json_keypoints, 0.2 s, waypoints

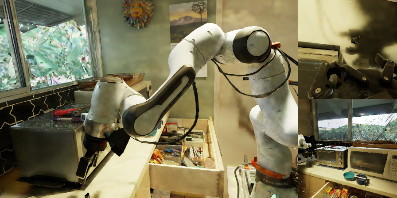R 614 328 124, 35 8 -94, -25 97 -1, 88. Camera 198 756 503, 37 -90 -22, -93 -36 -5
{"arm": {"points": [572.4, 318.3, 236.3, 627.7, 275.3, 124.9, 600.1, 379.8, 123.3]}}

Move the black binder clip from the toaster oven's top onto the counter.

{"arm": {"points": [566.2, 313.4, 239.2, 620.5, 272.5, 126.5, 591.6, 376.7, 126.7]}}
